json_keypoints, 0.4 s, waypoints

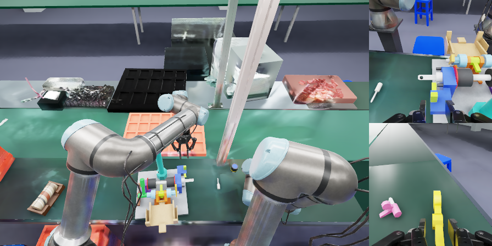R 361 -501 22, -17 -80 -57, -98 21 0, 37. L 492 42 136, -67 -10 -73, -15 99 1, 32. Camera -59 10 974, 68 4 -73, 5 -100 0
{"right": {"points": [381.3, -404.9, 90.7, 388.6, -507.3, 22.3, 332.7, -495.4, 22.3]}, "left": {"points": [572.4, 54.2, 223.7, 487.7, 68.4, 136.0, 495.5, 16.5, 135.6]}}

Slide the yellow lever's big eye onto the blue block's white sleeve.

{"right": {"points": [376.4, -422.7, 77.5, 383.6, -524.9, 8.9, 328.0, -513.1, 9.1]}, "left": {"points": [572.5, 54.1, 223.5, 487.7, 68.3, 135.8, 495.5, 16.6, 135.5]}}
